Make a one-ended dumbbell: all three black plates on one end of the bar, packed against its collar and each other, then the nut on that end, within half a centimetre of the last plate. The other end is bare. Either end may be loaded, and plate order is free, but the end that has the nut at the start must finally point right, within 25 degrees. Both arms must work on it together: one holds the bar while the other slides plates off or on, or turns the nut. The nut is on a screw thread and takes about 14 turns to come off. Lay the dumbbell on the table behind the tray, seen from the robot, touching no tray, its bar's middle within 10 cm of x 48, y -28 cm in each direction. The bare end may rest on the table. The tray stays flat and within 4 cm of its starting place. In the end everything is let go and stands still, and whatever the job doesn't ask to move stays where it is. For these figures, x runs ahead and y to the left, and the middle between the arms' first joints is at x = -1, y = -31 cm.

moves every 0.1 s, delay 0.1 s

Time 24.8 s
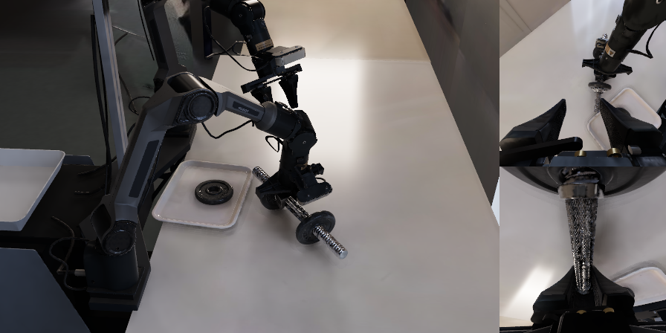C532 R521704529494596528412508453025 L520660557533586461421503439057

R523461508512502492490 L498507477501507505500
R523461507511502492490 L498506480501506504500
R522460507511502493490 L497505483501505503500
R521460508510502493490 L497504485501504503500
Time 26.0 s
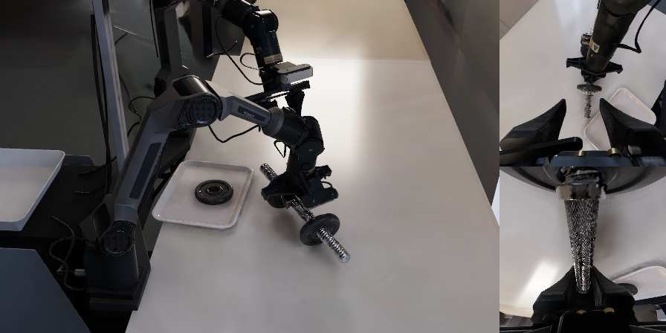C532 R523703528493593535410509457025 L521665548524589462415500448057

R517460510508501491490 L497499496
R516462509507500491490 L497500497
R514466509506500492490 L498500498
R510471508505499493490 L499500498
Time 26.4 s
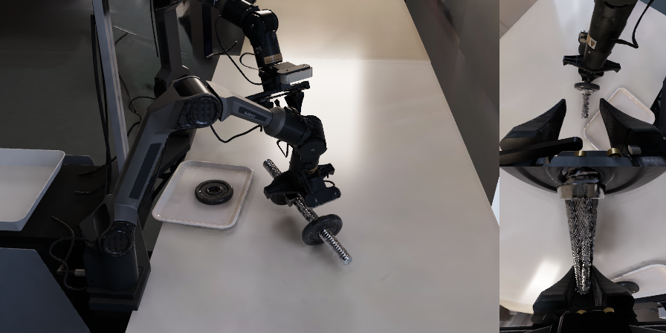C532 R525701528494592538410511459025 L520665547523589462414500448057

R507475508504499494490
R505477507503499495490
R504480506503499495490
R504485505502500496490
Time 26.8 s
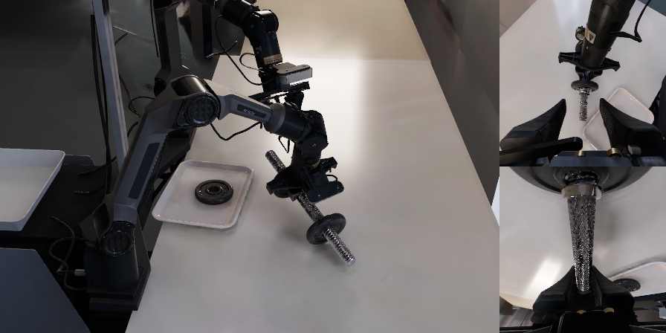C532 R527696529497592540410515458025 L520665546522589461414499448057

R503492504501500497490
R502497503
R501499502
hold
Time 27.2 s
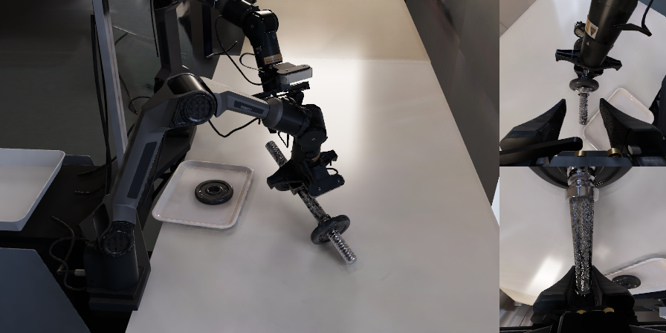C532 R527694530498591541411517458025 L520665546522589461414499448057

hold
hold
hold
hold
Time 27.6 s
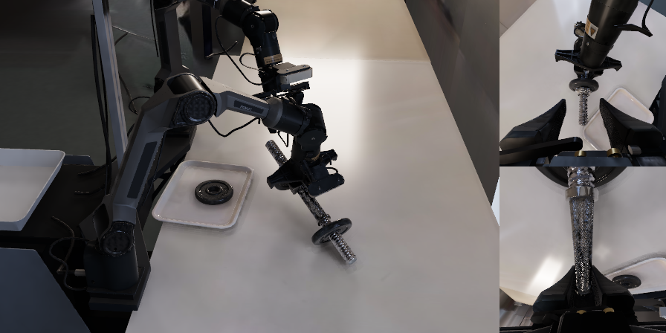C532 R527694530498591541411517458025 L520665546522589461414499448057

L502510496
L505520491500501500500
L507528488
L508532487
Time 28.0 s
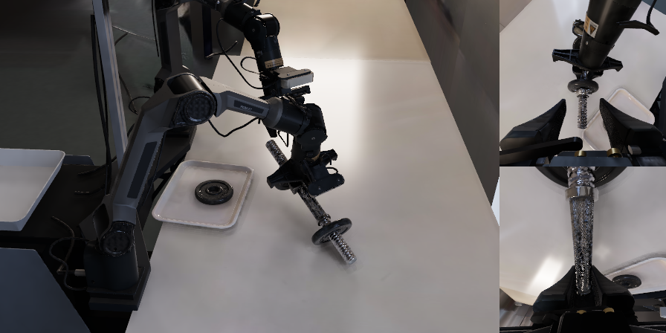C532 R527694530498591541411517458025 L521669544521590461414498448057

L508533487
L508532488500502498500
L505533493500502498492
L502534498500501498492
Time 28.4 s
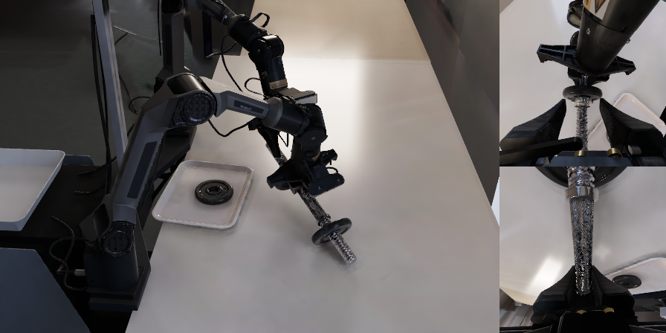C532 R527694530498591541411517458025 L523679540521590461414498449053

L498522498
L496508496
L491514498
L486526502
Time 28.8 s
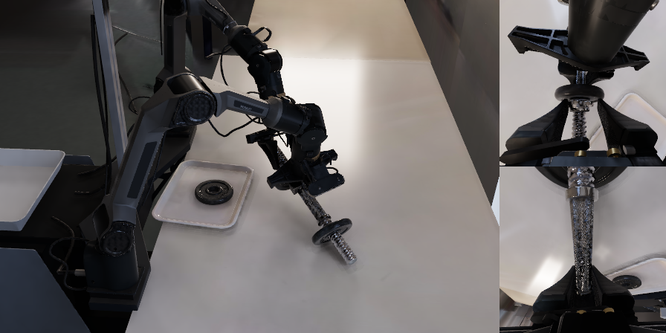C532 R527694530498591540411517458025 L521685539521590461414498450050

L487525504
L498521510
R500499502 L509514514501502503500
R500499502 L516496510501502503500
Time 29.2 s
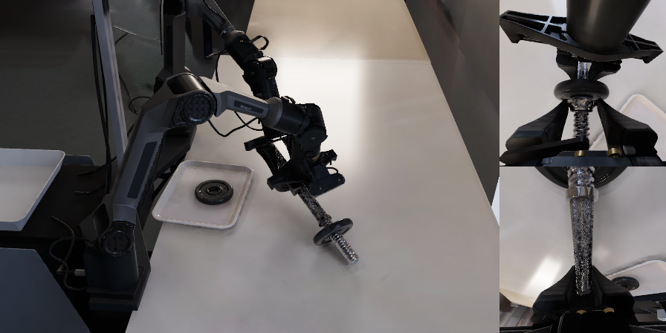C532 R527694530498592540412517457025 L521690541523589460414500450050

L520479504
L505477493
R497501499 L490484487
R497502499 L483505493500499497500
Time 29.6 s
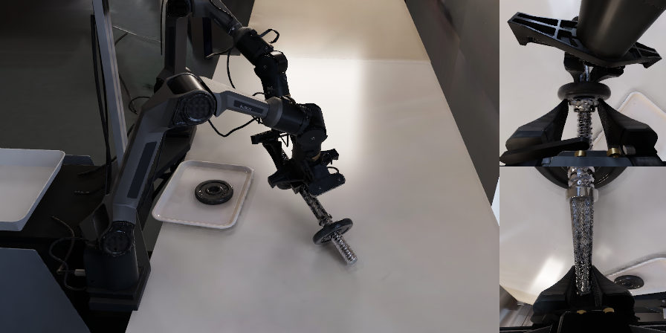C532 R528694530500591541410518460025 L523686541519590461413497450050

R497502499 L481520498499500497500
L484521500
L497517507
L510510512
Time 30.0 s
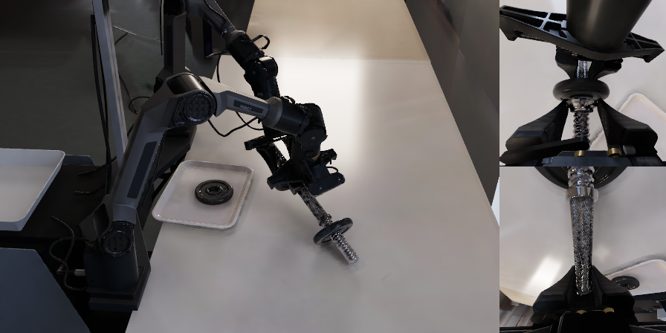C532 R527694530498591540412517456025 L521689541523589460414499449050

L517493508
L520478503
L505477493
R498501499 L490484487
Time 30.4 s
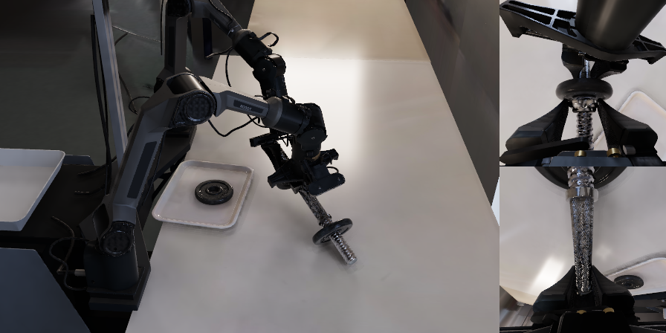C532 R528694530500591541410518460025 L524687542518590461413496451050

R498501499 L484505493500499497500
R498501499 L481520498500500497500
L484521500
L498517507
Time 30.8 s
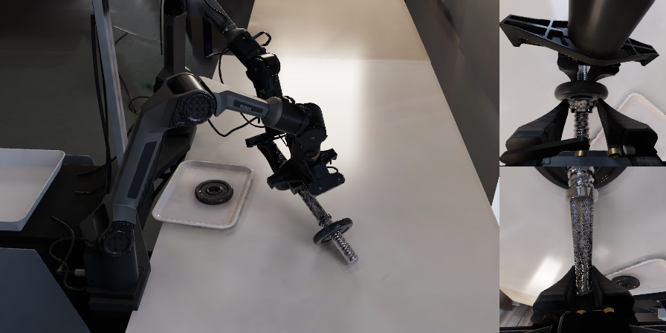C532 R527694530498592540412517456025 L521689541523589461414500449050

R502500501 L510510512
L517493508
L521477503
L506476493
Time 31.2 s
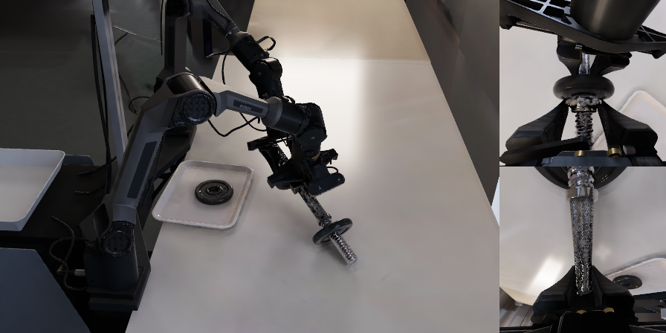C532 R528694530500591541410518460025 L523689542519590461413497451050

L490484488
R498501499 L484506493499498497500
R498501499 L481520498499499497500
L484521500
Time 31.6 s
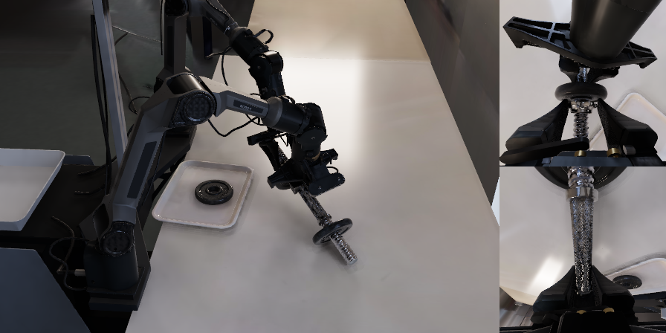C532 R527694530498591541412517457025 L521687540522589461414499449050

L498517507
R502500501 L511510512
R502500501 L517493508
L521477503
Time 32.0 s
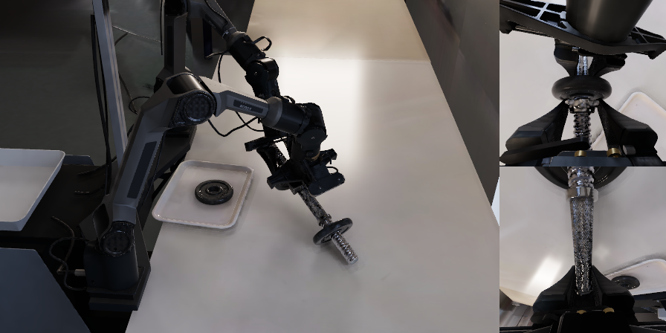C532 R527694530499591541411518458025 L522690542521590461413498450050

L505476493
L491484488
R498501499 L484505493499499497500
L481520498499500497500
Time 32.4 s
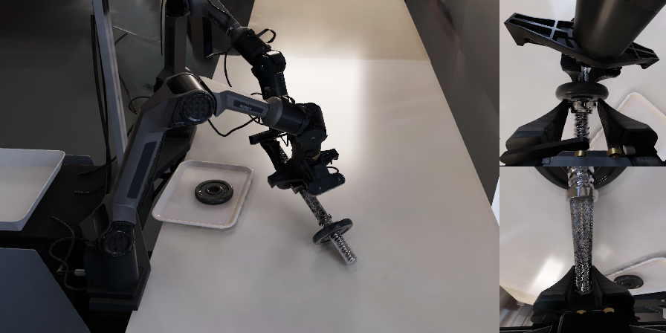C532 R528694530499591541411518458025 L522686540520590462414498449050

L484522500
L497517506
L507510510
R502500501 L510507511
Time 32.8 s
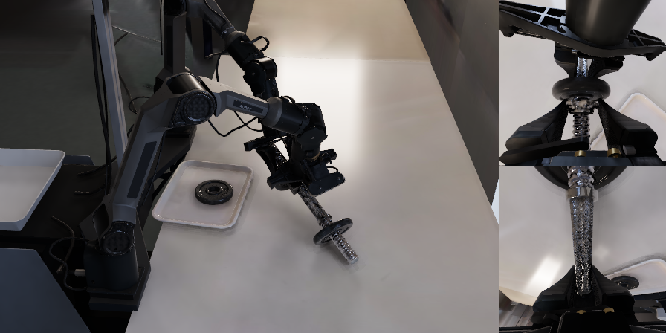C532 R527694530498591540412518457025 L521690541523589460414499449050

L508490502
L507471492
L506473491
L505482495
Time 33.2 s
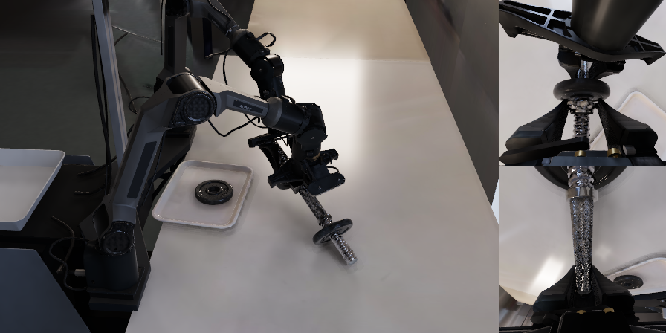C532 R528693530500591541410518459025 L523686541519590462414497450050

L504490498499500497500
L504493498499500497500
L504493498499500497500
L504493499499500497500
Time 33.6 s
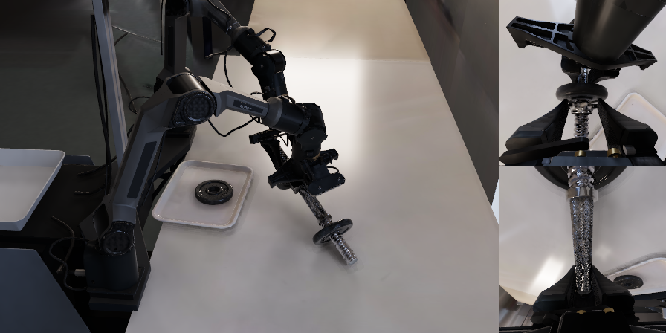C532 R528693530500591541410518459025 L523685541519591462414497450050

L504493499499501497500
L503494499
L503497499
L502499500
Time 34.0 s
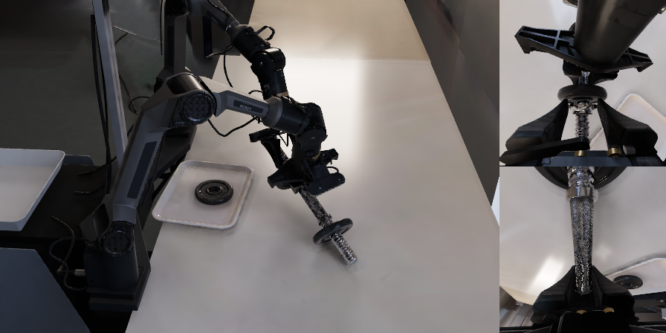C532 R528693530499591541411518459025 L523684540520590461414498450050

hold
hold
hold
L497501498
L493501496
